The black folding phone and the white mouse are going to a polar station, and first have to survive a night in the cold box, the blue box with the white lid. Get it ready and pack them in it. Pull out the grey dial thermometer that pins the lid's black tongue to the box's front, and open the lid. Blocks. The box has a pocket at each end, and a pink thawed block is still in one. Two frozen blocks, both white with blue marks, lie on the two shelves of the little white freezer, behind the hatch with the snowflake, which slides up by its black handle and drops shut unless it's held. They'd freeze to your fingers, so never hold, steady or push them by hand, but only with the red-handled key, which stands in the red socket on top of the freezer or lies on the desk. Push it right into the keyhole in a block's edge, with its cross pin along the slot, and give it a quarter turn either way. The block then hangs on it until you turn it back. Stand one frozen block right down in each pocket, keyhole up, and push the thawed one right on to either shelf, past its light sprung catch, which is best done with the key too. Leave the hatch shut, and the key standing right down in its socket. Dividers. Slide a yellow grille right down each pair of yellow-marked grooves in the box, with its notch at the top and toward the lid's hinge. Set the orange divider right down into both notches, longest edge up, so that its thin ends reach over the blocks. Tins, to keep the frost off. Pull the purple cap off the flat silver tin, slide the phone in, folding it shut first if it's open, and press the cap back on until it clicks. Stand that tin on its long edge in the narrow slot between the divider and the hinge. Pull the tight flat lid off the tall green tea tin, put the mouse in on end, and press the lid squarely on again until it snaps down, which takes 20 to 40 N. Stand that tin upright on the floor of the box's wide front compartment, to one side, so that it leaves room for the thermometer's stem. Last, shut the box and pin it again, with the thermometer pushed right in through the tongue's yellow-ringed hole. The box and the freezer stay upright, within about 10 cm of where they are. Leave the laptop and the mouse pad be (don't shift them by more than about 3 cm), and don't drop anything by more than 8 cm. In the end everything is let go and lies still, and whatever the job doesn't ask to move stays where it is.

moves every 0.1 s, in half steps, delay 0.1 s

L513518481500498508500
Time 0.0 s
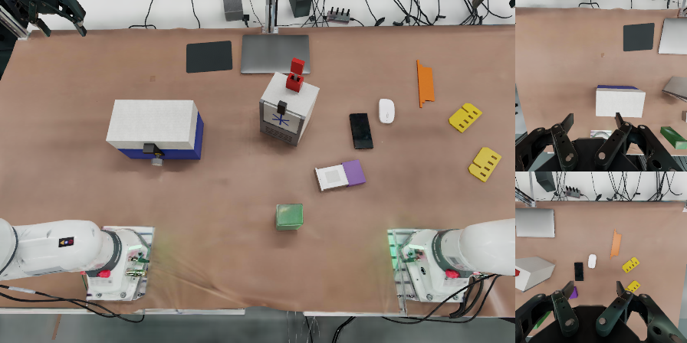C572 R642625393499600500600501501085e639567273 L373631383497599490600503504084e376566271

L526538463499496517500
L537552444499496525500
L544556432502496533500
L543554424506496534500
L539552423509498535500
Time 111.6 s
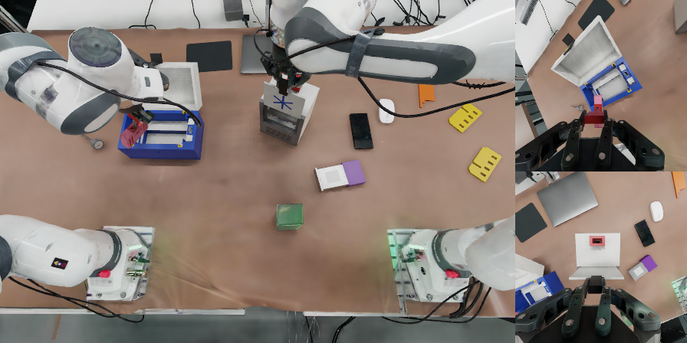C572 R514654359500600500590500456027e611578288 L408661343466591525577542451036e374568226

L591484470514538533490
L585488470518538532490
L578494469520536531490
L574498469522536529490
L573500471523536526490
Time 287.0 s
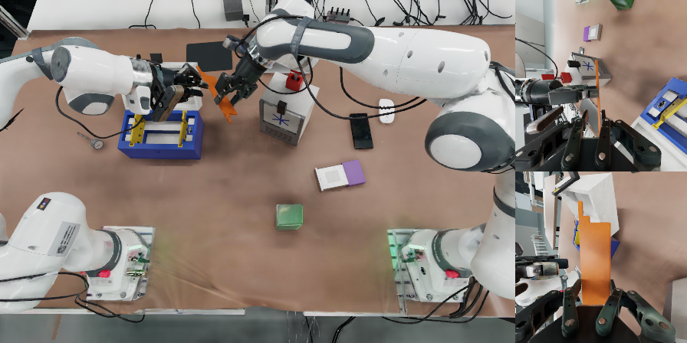C572 R468679363438571465562571534060e593603304 L454666368562570534438571466028e310620292

R504498501
R504498501
hold
hold
hold
hold
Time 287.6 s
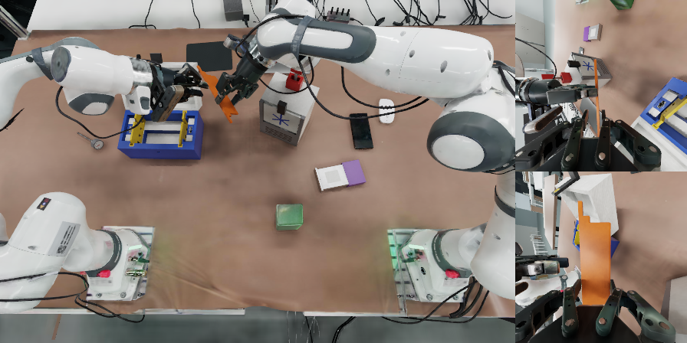C572 R468678363439571465562570534060e593602304 L454666368562570534438571467028e310620292

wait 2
L511514503
L520526504
L523528506500498500500
L529532506
L532530509
L531526513
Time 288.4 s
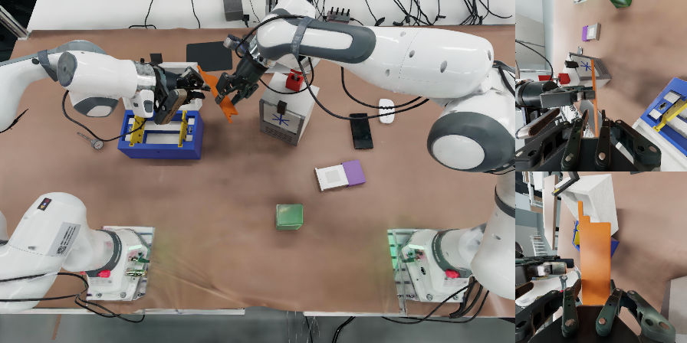C572 R468678363439571466562570534060e593602304 L455669368562570534438571468028e310620293

L528522516
L525520521
L522518525500494500500
L523518526500494500500
L522518525
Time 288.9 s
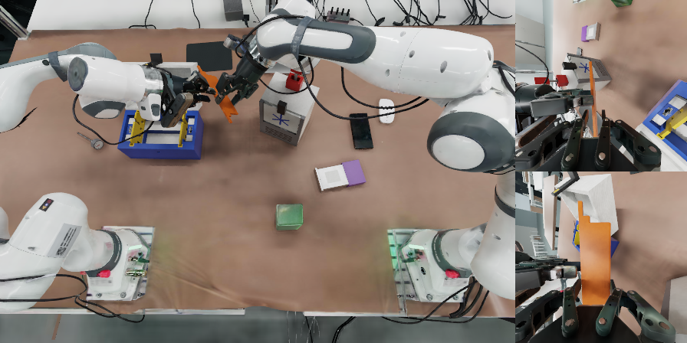C572 R468678363439571466563570534060e593602304 L458673368563570534438571468028e312621297

L520514523
L515510521
L512506519
L510504518
L510506518
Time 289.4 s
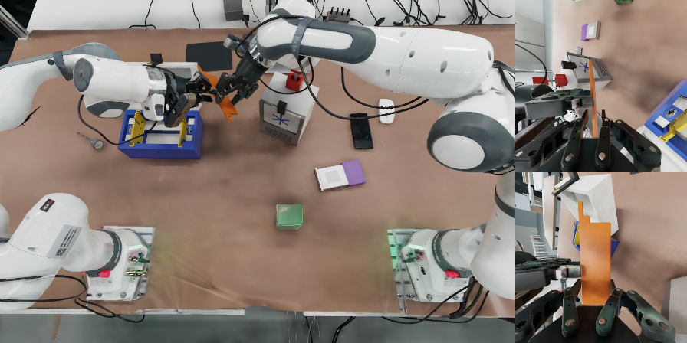C572 R468678363439571466563570534060e593602304 L460674369563570534438571467028e313622299

L509506516
L510506514
L507504510
L504502507
L499502504
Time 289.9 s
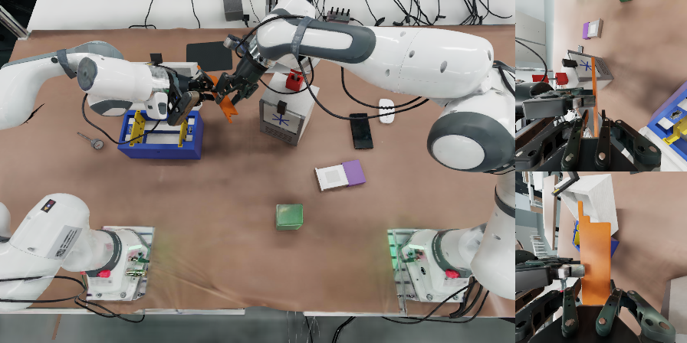C572 R468678363439571466563570534060e593602304 L461675370563570535439572466028e315621300

L494502502
L494502500
L495500497
L495500497
L497500497
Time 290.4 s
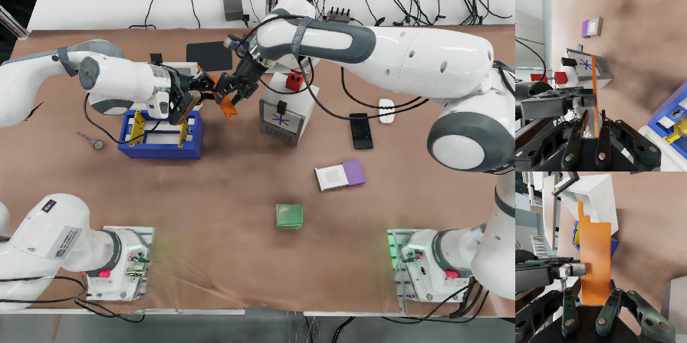C572 R468678363439571466563570534060e593602304 L461675371562570535438571466028e316620301

L497500497
L497500497
L497500497
L497500497
L497500497499500498472
L499500496499500498472
L500500494499500498474
L502500493498502501490
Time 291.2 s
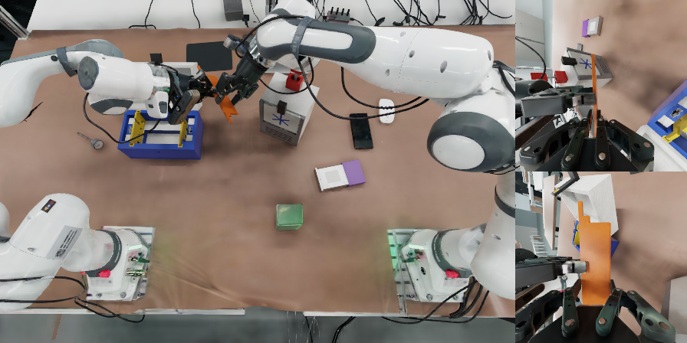C572 R468678363439571466563570534060e593602304 L461675371562570536439571466008e315620300

L502500493498502501494
L502500493498502501494
L502500493498502501494
L502500493
L502500493
L503500495
L503500495
L503500495
L503500495
L503500495
L503498495
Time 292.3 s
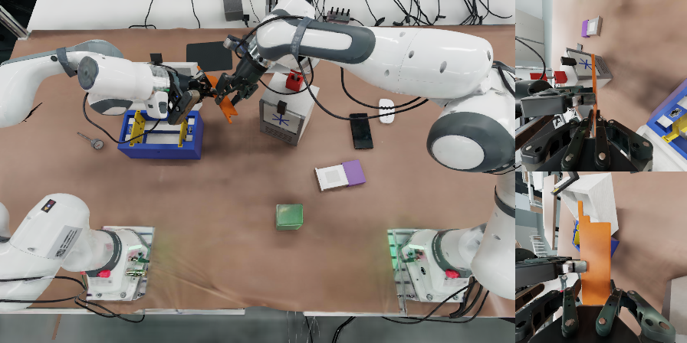C572 R468679362439571466563570534060e593602304 L460675371562571535438571466006e315620300

L503498497
L503498497
L503498497
R501498504 L503498497
R501498504 L503498497
R501498504 L503498497
R501498504 L503498497
L503498497
L503500497
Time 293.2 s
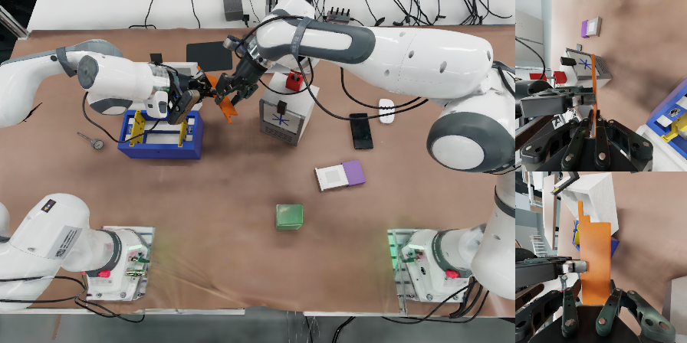C572 R468678362439571466563570534060e593602304 L460675371561571535438570466006e315620300

R501500504500502500519 L503500497
R501500504500502500519 L503500497
R501500504500502500519 L503500497
R500500500500500500513
R499506490 L495496516
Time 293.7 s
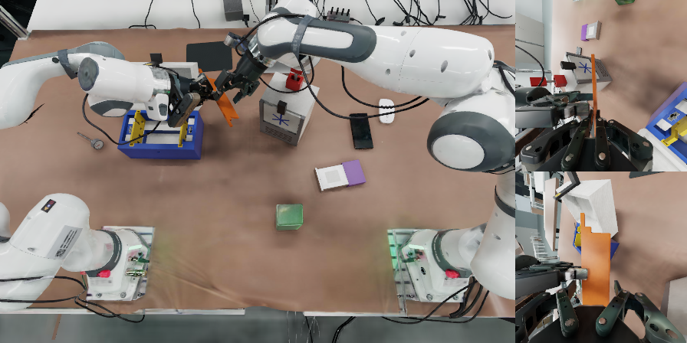C572 R468678364438571467563570534078e593602304 L462675368562571533438571466006e315620300

R497508484 L491496526504494499493
R497508484 L489496526504494501493
R497504484 L491498524
R498502488 L493498519
R502500493 L495500512
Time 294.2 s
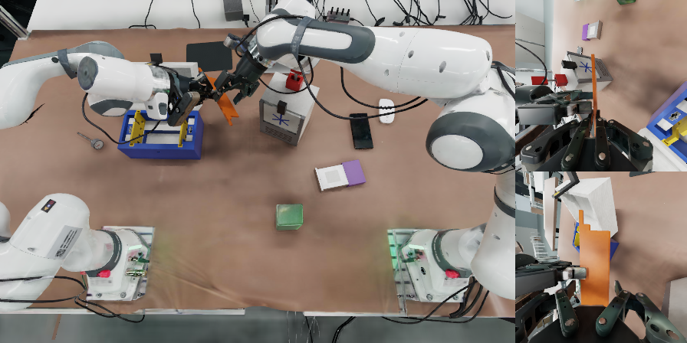C572 R468678364438571467563570534079e593602304 L461675369563571533438571466006e315621300

R503500497 L497502505
R506500498
R506500498
R506500498 L499504498
R506500498 L499504498
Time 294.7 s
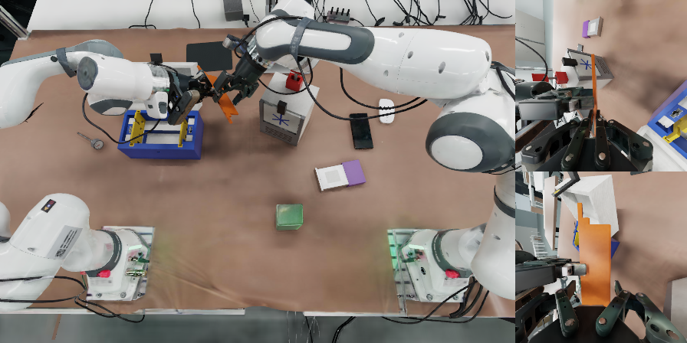C572 R467679363438571466562570534079e593602304 L461674371562570535439571466006e315621300

R504498501 L499504498
R504498501 L499504498
R504498501
R504496499
R501496497
R501496497
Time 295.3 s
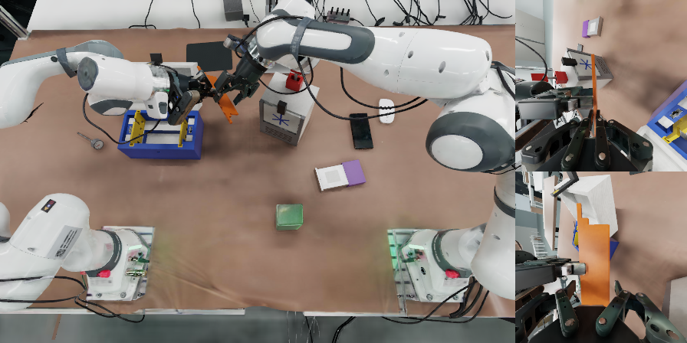C572 R468679363438571466563570534079e593602304 L461675371562570535439571466006e315621300

R501496497
R501496497
R501496497
hold
hold
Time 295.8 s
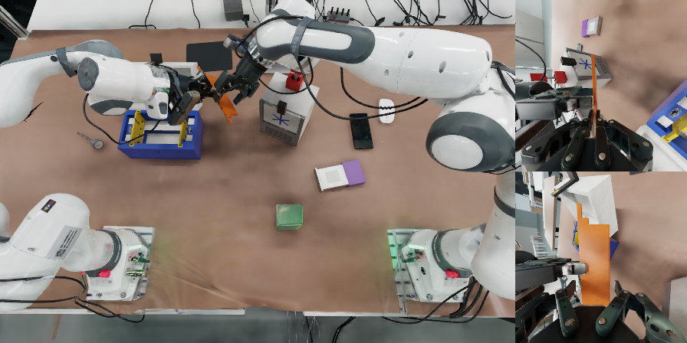C572 R468679363438571466563570534079e593602304 L461675371561570536438571466006e315620300

hold
hold
hold
hold
hold
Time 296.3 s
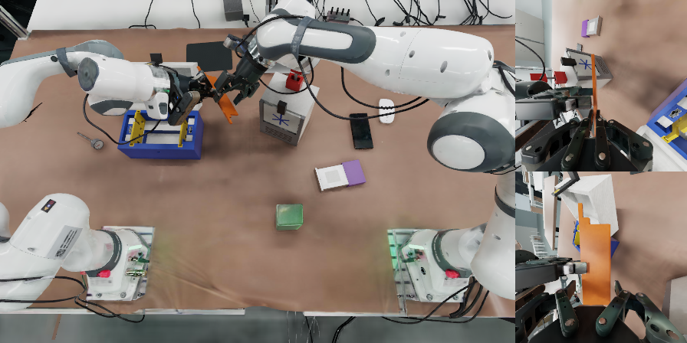C572 R468678363439571466563570534079e594601304 L461675371561570536438571466006e315620300

hold
R516482512500500500506
R534462521500500500506
R554446506504494499506
R567438486509486495500
R563448472511484495500
R559462448516478491500 L486496483494494506493
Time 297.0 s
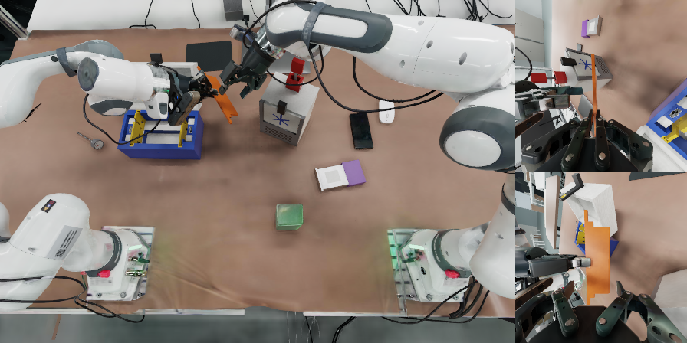C572 R474671364439571465562570536085e597597303 L461675371561570536438571466006e315619300

R556478432519472488500 L472494469488486514493
R553488427521472487500 L460494460485480519493
R551494421523470487500 L443494459484476524493
R552498417524468488500 L431498461485472528493
R550500419522470489500 L429502466485472528493
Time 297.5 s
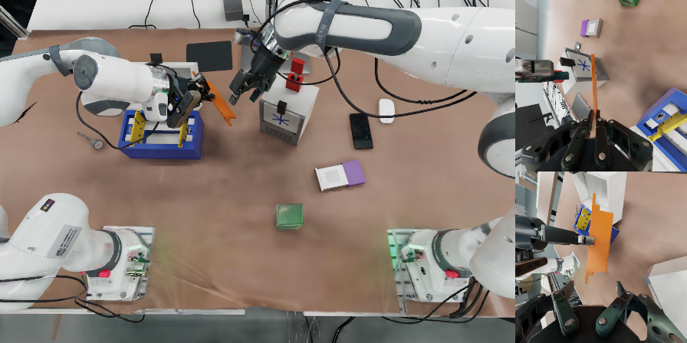C572 R484665352450578464559562552085e603586295 L458674366555576535438565455006e315616297

R550506418522470489500 L426502471485472526493
R548510418524470488500 L426504477482472524493
R546514419524470488500 L427504481482472522493
R542516418524470490500 L425502488484470522493
R538516419527470492500 L424502490483470520493
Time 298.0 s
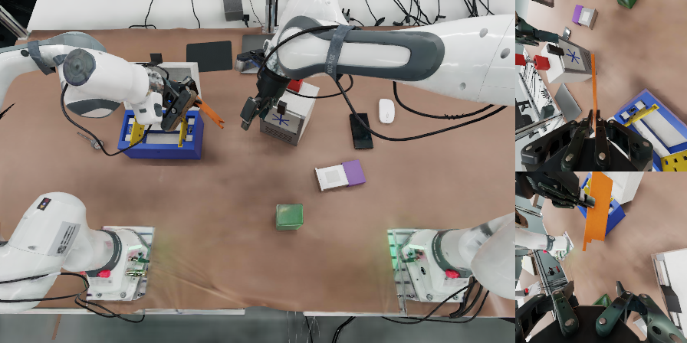C572 R492666335463586464551551569085e607578285 L447674361538586534440551438006e314608290

R535516424525470492500 L426502491483470520493
R535514424527470492500 L423502495481470519493
R533514425527468492500 L422502497481468519493
R529510432525470494500 L425498502482470516493
R531510430525470494500 L423496507483470518493
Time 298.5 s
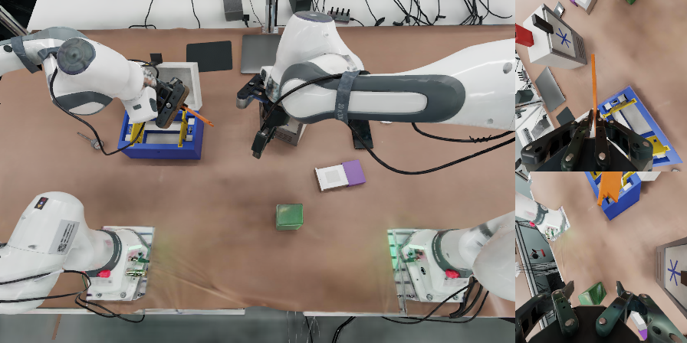C572 R499670318476592469540539583085e611572275 L435675359524593529449537423006e314603285

R531508430527468494500 L419494508481468519493
R529506439525470494500 L425492509483470518493
R529506437525468494500 L427492508483470518493
R530506434526468496500 L426494504483468520493
R527506444524470497500 L434494502485472519493
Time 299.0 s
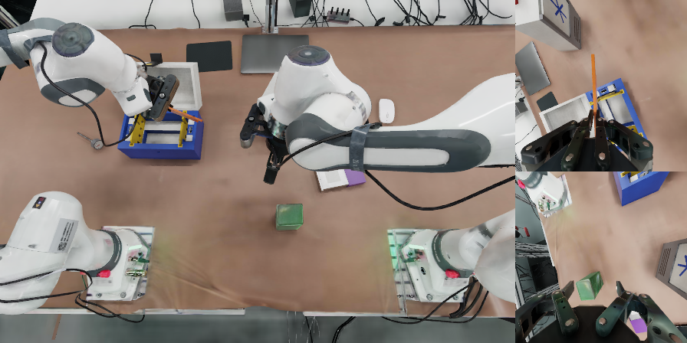C572 R506673303488597477525525593085e615568266 L423677359511597521462524410006e315600281

R529508439524468497500 L435498506486472521493
R531510438524466497500 L436502509486470523493
R528508443524468497500 L441504512488470523493
R528512441525468499500 L440508523486470521493
R527514439525468499500 L439514533485470519493
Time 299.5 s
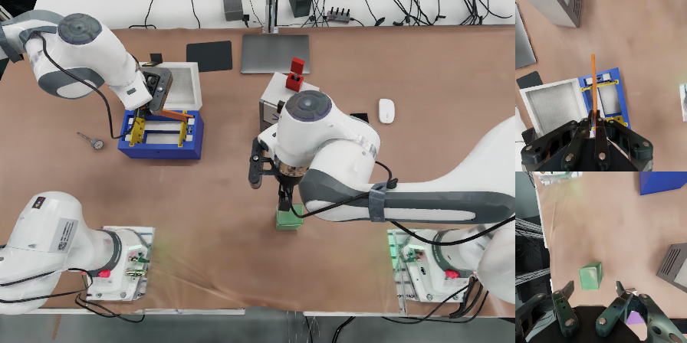C572 R514677289497599487508513599085e620566258 L412679359497599515478514403006e318595280

R526514442523470499500 L443514539484470517493
R515504460517478501500 L459508531487478512493
R504512480513484502500 L475514522488486510493
R494516495510490505500 L484520515490490507493
R488524502508492506500 L488526510492492507493
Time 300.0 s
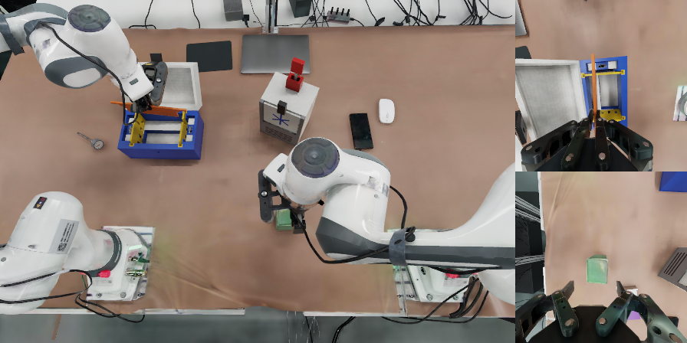C572 R520682279502600497494504600085e624565252 L404683364488599508492507401006e323591282

R485524500506494505500 L488526510491494505493
R480520498506494505500 L491522511493496504493
R476516497504494505500 L492516515495498504493e524486511
R474514496504496505500 L495512516
R472514496504496505500 L495510516499498503493
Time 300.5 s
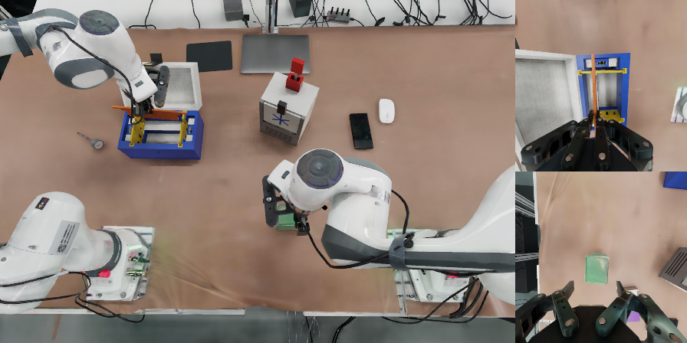C572 R522687279502600499492501600085e624565251 L403688363486599504496504400006e325591285

R472516496503496503500 L494510514
R469516495 L494510514497498505493
R467512495 L493506513
R463508497 L496502514
R463506497 L498498513
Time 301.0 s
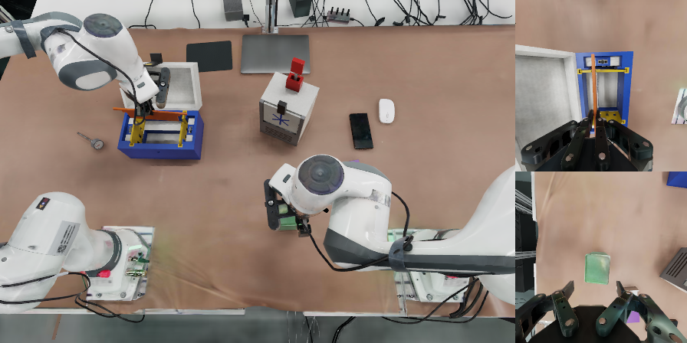C572 R524690278503600500490500599085e624565251 L402691364486599503498503400006e326590286

R464504499 L498494513
R464502499 L495494512
R464502499 L495494512
R468502497 L497496509
R474500498 L497498505
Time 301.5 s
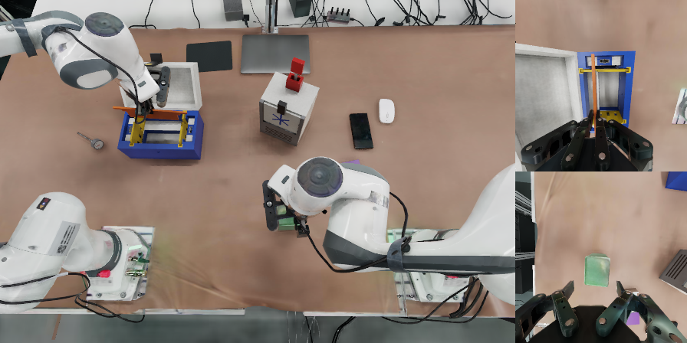C572 R522690278501600501490499599085e623565252 L402691365485599503498503400006e327590286

R482498502
R491498505
R497498505
R503498503
R506498500
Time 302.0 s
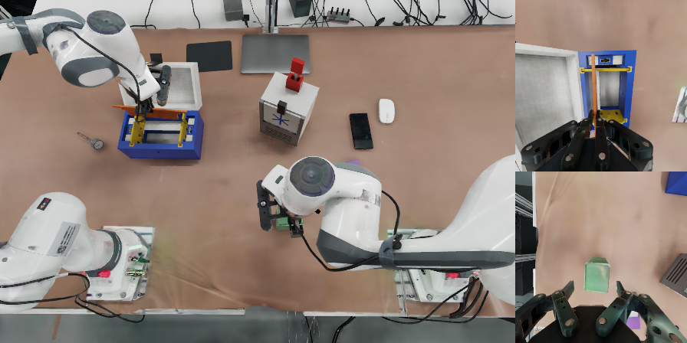C572 R518691278500600500490500599085e620566254 L402691366484599503498503400006e328589287

R506496498
R506498498
R506498500
R506498500
R506498500
R506498500
R506498500
R506496500 L499508498497500499493
R504496501 L501516497
R504496501 L501522497495500497493
R504496501 L506518498
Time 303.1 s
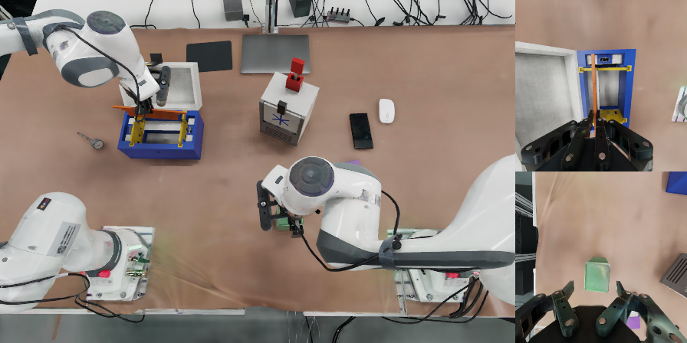C572 R519691278501600500490500599085e620566254 L401692366484599502497501400006e328589287

R504496501 L510518499
R504496501 L515518502
R503496501 L516522504
R503498501 L516524504
L514518504
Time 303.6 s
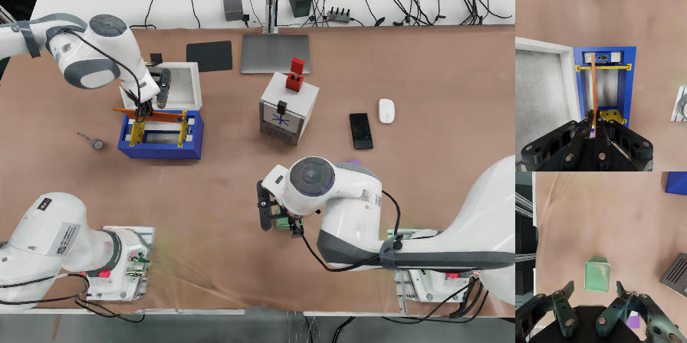C572 R519690278501600500490500599085e621565254 L400695365484599500498499400006e329589288

L513512507
L513508507
L513506507
L513506507
L513506507
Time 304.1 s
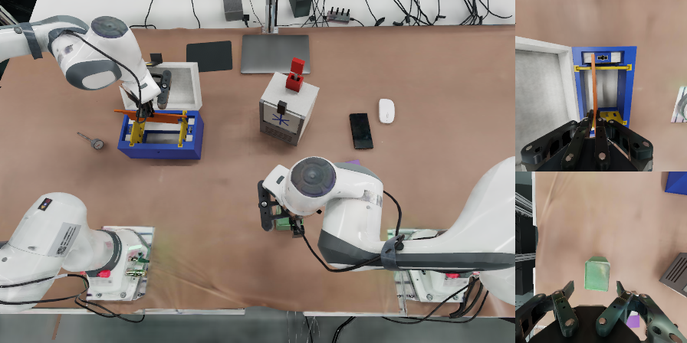C572 R519690278501600501490499599085e621565254 L400696365484599499498499400006e329590288

L511506507
L508504506
L504504505
L503502503
hold
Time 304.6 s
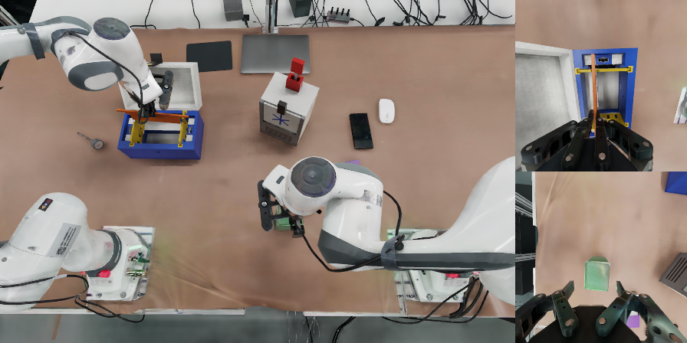C572 R519690278501600501490499599085e621565254 L402697365484599500496500400006e329590289

hold
L502508499
L502516499
L501526497
L501530497
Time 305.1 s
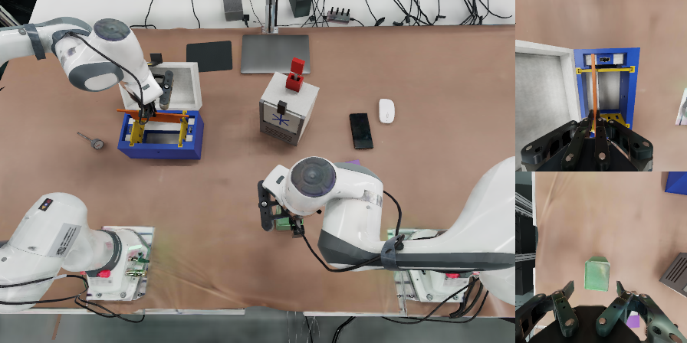C572 R519690278501600501490499599085e621565254 L402697366485599501497500400006e329590290

L503534495
L503534495
L505528496
L507524496
L511514495
